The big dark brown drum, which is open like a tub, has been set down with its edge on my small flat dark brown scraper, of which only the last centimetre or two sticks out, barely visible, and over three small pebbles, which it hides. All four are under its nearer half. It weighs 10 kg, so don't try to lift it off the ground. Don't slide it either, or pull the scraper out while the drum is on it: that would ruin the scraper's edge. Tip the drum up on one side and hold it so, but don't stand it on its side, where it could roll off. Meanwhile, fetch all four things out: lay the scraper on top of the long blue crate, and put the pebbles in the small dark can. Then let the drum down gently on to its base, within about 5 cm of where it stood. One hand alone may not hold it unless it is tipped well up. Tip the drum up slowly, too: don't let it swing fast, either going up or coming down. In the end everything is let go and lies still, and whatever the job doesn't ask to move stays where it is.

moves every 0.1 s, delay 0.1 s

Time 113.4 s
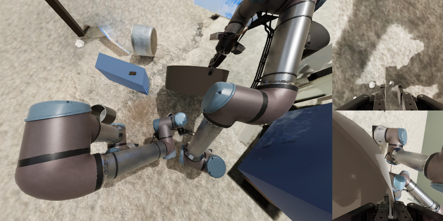C575 R551611329454546424499414448006 L515705271500600500404500473025

R500503502 L500504497
R500503502 L500504497
R500503502 L501504497
R500504502 L501504497
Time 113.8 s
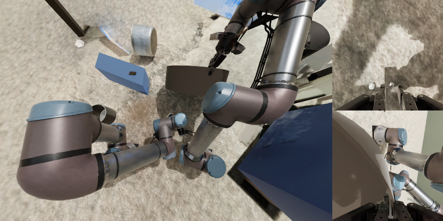C575 R551611329454546424499414448006 L515706271500600500404500473025

R500504502 L501504497
R500504502 L500504497
R500503502 L500504496
R500503502 L500504496
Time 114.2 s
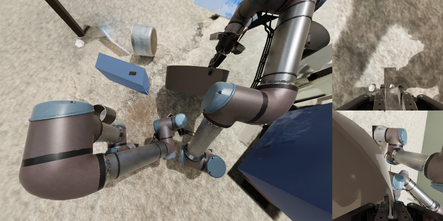C575 R551611329454546424499414448006 L516706270500600500404500473025

R500503502 L500504496
R500503502 L500503497
R500504502 L500503498
R500504502 L500503498
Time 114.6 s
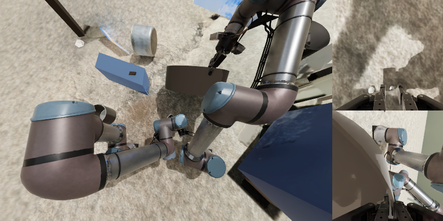C575 R551611329454546424499414448006 L516707269500600500404500473025

R500504502 L500503499
R500503502 L500504499
R500503502 L500504499
R500503502 L500504499
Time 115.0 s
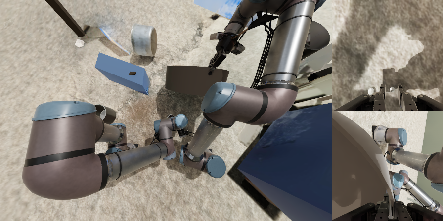C575 R551611329454546424499414448006 L516708269500600500404500473025

R500503502 L500503500
R500504502 L499503500
R500504502 L499503500
R500504502 L499503500
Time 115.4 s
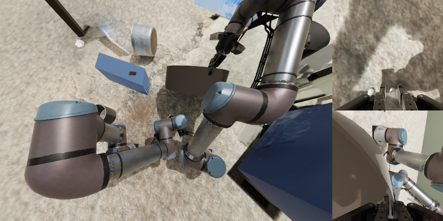C575 R551611329454546424499414448006 L516708269500600500404500473025

R500504502 L499503500
R500503502 L500503500
R500503502 L500503500
R500503502 L500503500
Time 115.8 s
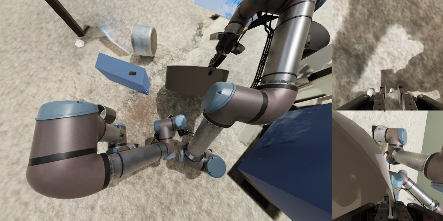C575 R551611329454546424499414448006 L516709269500600500404500473025

R500503502 L500503500
R500503502 L499503500
R500504502 L499503500
R500504502 L499504500
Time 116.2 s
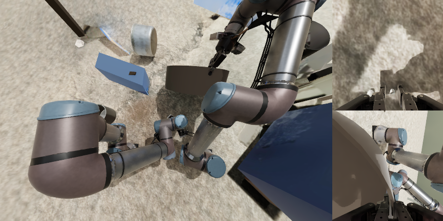C575 R551611329454546424499414448006 L516710269500600500404500473026

R500504502 L500500500
R500503502
R500503502 L500499500
R500503502 L500498500
R500503502
R500503502
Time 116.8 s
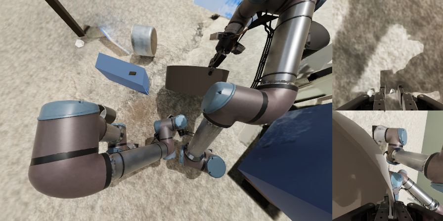C575 R551611329454546424499414448006 L516710269500600500404500473026

R500504502
R500504502
R500504502
R500504502
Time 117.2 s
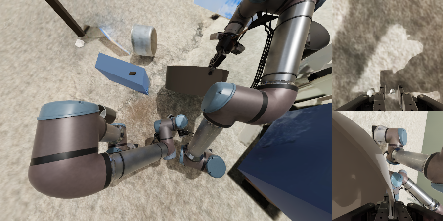C575 R551611329454546424499414448006 L516709269500600500404500473026

R500503502
R500503502
R500503502
R500503502
R500503502
R500503502 L498502500
R500504502 L498503500
R500504502 L498503500
R500504502 L498503500
R500504502 L498502500500500500474
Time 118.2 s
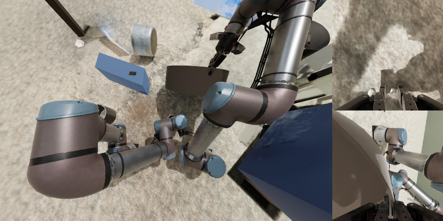C575 R551611329454546424499414448006 L516709269500600500404500473026

R500503502 L498502500500500500474
R500503502 L498502500500500500474
R500503502
R500503502 L499501500500500500489
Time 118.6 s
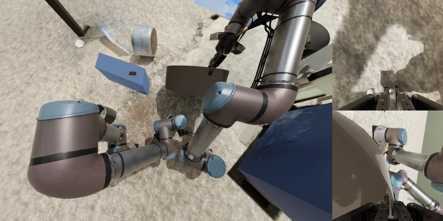C575 R551611329454546424499414448006 L516710269500600500404500473010

R500503502 L500500500500500500492
R500504502 L500500500500500500492
R500504502 L500500500500500500492
R500504502
R500503502
R500503502
R500503502
R500503502 L494483499
R500504502 L489465498
R500504502 L485448497
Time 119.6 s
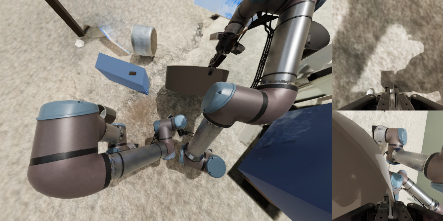C575 R551611329454546424499414448006 L515709269500600500404500473008

R500504502 L483436496
R500503502 L487447497
R500503502 L491461498
R500503502 L495477498
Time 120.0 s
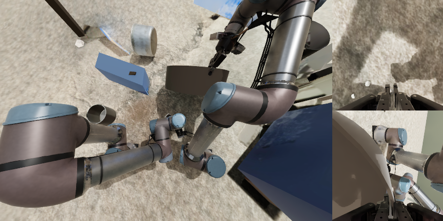C575 R551611329454546424499414448006 L511697268500600500404500473008

R500503502 L498487499
R500504502 L500493499
R500504502 L501495500
R500504502 L501497500
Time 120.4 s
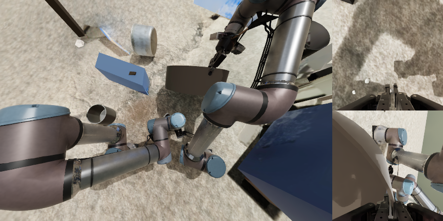C575 R551611329454546424499414448006 L510693268500600500404500473008

R500503502 L501498500
R500503502
R500503502
R500503502
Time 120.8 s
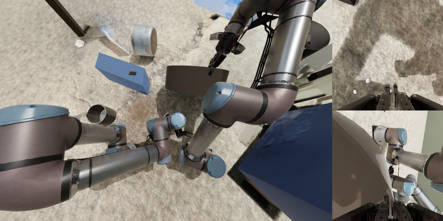C575 R551611329454546424499414448006 L510692268500600500404500473008

R500504502
R500504502 L498500503
R500504502 L493499512
R500503502 L485496525500499500492
R500503502 L473493541500498499492
R500503502 L459488557
R500503502 L444485571501497499492
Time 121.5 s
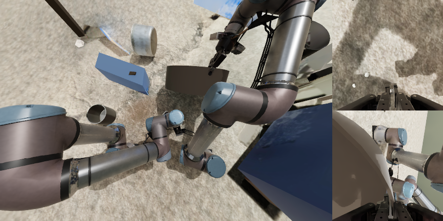C575 R551611329454546424499414448006 L507691273501600500404501472008

R500504502 L427482582502497499492
R500504502 L410479588502497499492
R500504502 L425483569502497499492
R500503502 L411481569502497499492
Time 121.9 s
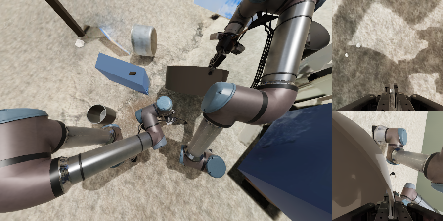C575 R551611329454546424499414448006 L492687292502600501405502469008

R500503502 L396480566502497499492
R500503502 L414484551502497499492
R500503502 L396482551502497500492
R500503502 L380480546502497500492
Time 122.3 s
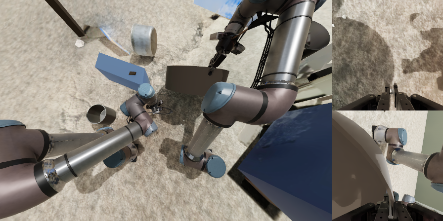C575 R551611329454546424499414448006 L471683308503600503406503467008

R500504502 L400484534502497500492
R500503502 L383481529502497501492
R500504502 L370480520503496501492
R500503502 L394484513502497501492
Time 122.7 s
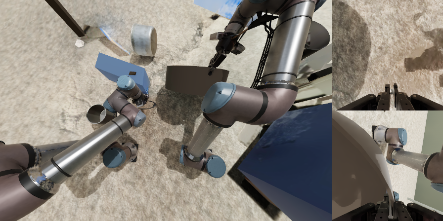C575 R551611329454546424499414448006 L441678318503600505407504464008

R500504502 L381482504502497501492
R500503502 L373481493502497502492
R500503502 L398485491502497502492
R500503502 L389483481502497502492
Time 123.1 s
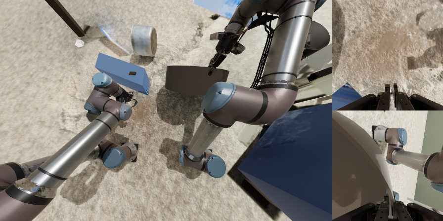C575 R551611329454546424499414448006 L413673319501600507408504462008

R500504502 L387483470502496502492
R500504502 L382482459501496503492
R500504502 L407486464501497502492
R500503502 L411486458501497502492
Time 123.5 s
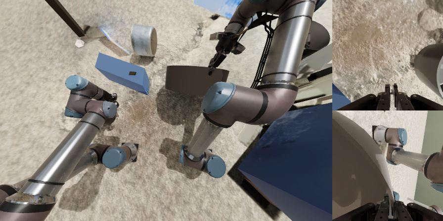C575 R551611329454546424499414448006 L386669313499600508409503459008

R500503502 L419487455501497502492
R500503502 L423487451501498502492
R500503502 L431488451500498502492
R500504502 L444490456
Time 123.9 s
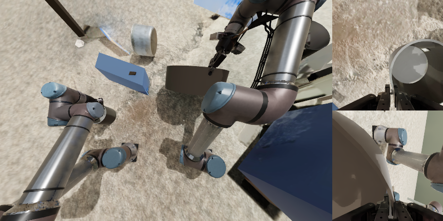C575 R551611329454546424499414448006 L369666304498600509410502457008

R500504502 L459493466500499502492
R500504502 L474495478
R500503502 L485497487
R500503502 L492499493
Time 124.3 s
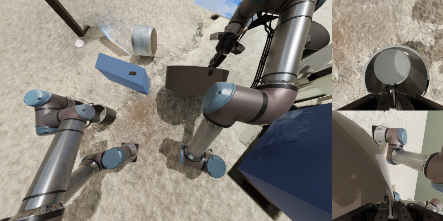C575 R551611329454546424499414448006 L358664295496599509410501456008

R500503502 L496500496
R500504502 L499501497
R500504502
R500504502
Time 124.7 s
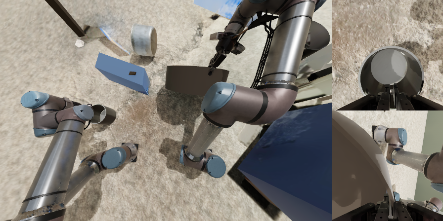C575 R551611329454546424499414448006 L357664294496599509410500456008

R500503502
R500503502
R500503502
R500503502
R500504502
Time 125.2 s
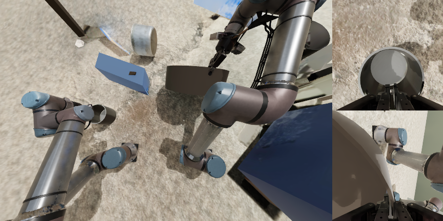C575 R551611329454546424499414448006 L357664294496599509410500456008

R500504502
R500503502
R500503502
R500503502 L499506501
R500503502 L499512501
R500504502 L499517501
R500504502 L499521500
R500503502 L498523500
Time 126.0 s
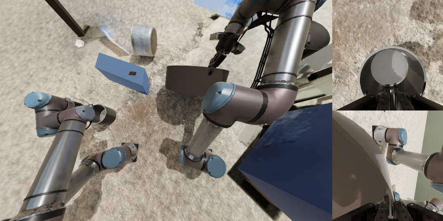C575 R551611329454546424499414448006 L357666294496599509410500456008

R500503502 L498524500
R500503502 L498525500
R500504502 L499525500
R500504502 L499525500
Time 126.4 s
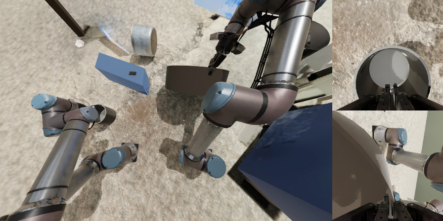C575 R551611329454546424499414448006 L357673295496599509410500456008

R500504502 L499526500
R500503502 L499526500
R500503502 L499525500
R500503502 L499525500
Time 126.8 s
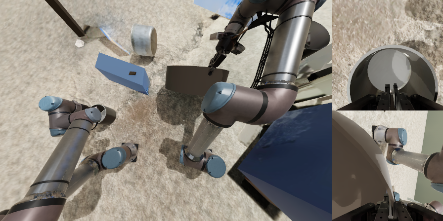C575 R551611329454546424499414448006 L357679295496599509410500456008

R500503502 L500525500
R500504502 L500525500
R500504502 L500525500
R500504502 L500525500
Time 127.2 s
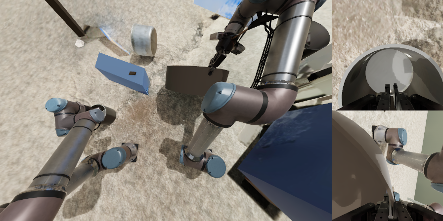C575 R551611329454546424499414448006 L356684295496599509410500456008

R500503502 L500525500
R500503502 L500525500
R500503502 L500525500
R500503502 L500525499
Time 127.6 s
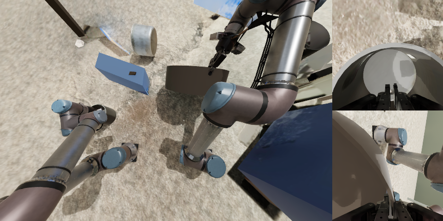C575 R551611329454546424499414448006 L356690295496599509410500456008

R500503502 L500525499
R500504502 L500525499
R500504502 L500525500
R500504502 L499519500500500500518
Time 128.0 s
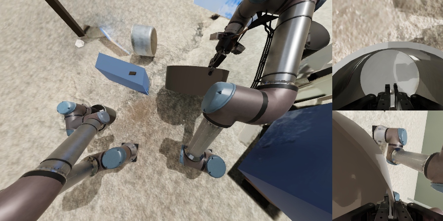C575 R551611329454546424499414448006 L357696295496599509410500456008

R500503502 L499513500500500500518
R500503502 L500508500500500500518
R500503502 L500504499500500500518
R500503502 L500502499500500500508
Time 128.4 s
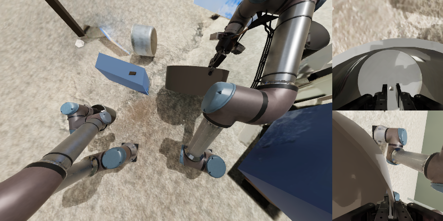C575 R551611329454546424499414448006 L356699295496599509410500456026

R500503502
R500503502
R500504502
R500504502
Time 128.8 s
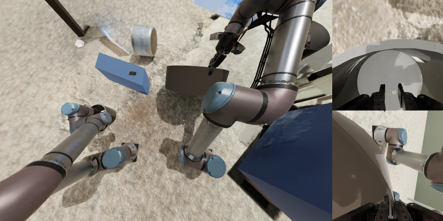C575 R551611329454546424499414448006 L356700295496599509410500456026

R500504502
R500503502
R500503502
R500503502 L500482500
R500503502 L500465501
R500503502 L500444501
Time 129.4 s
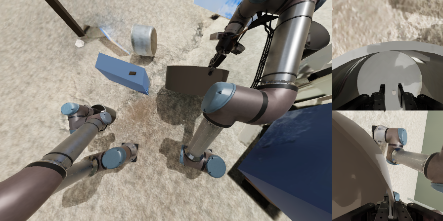C575 R551611329454546424499414448006 L357698294496600509410500456026

R500504502 L499428501
R500504502 L503419499
R500504502 L507415496
R500503502 L522422486
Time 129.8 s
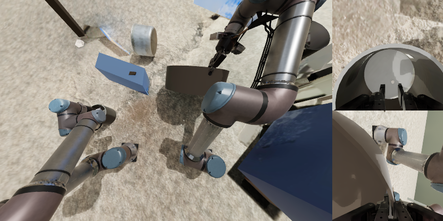C575 R551611329454546424499414448006 L357684295496600509410500456026

R500503502 L536430477
R500503502 L549438468
R500504502 L557444463
R500504502 L562448460
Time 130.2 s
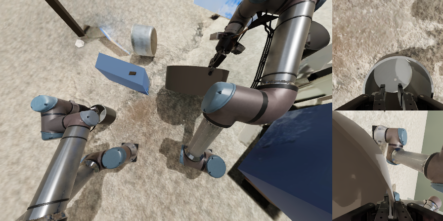C575 R551611329454546424499414448006 L364666290496600509410500456026

R500504502 L565450458
R500503502 L562454459
R500503502 L558458461
R500503502 L542469471
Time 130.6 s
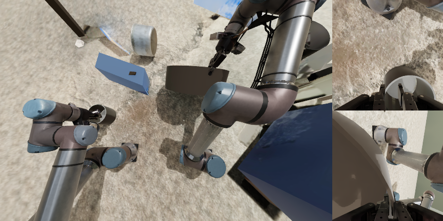C575 R551611329454546424499414448006 L379654281496600509410500456026

R500503502 L527480481
R500504502 L514488489
R500504502 L506494495
R500504502 L503497498
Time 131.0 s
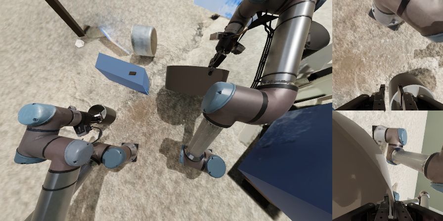C575 R551611329454546424499414448006 L388648275496600509410500456026

R500503502 L501498500
R500503502
R500503502
R500503502
